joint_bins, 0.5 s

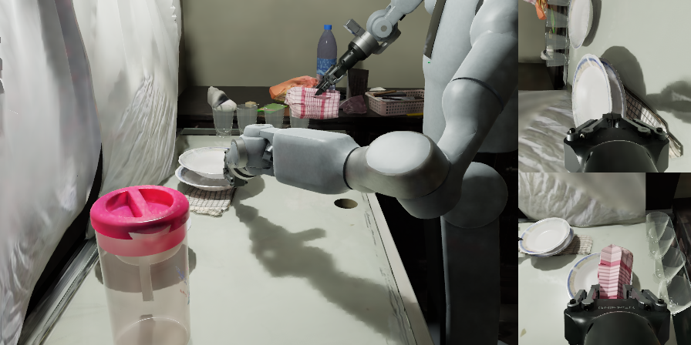R joints -42 -37 -44 121 97 7 -18, 322 -465 185, 68 21 -70, 17 -98 -13, 36. L joints 28 -50 33 -89 40 -18 23, 548 -53 70, 37 -78 -51, -22 46 -86, 3. Camera 359 1105 553, 8 -92 -38, -100 -9 0

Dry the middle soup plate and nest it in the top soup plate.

128 128 128 128 128 128 128 78 127 124 128 139 124 121 128 0
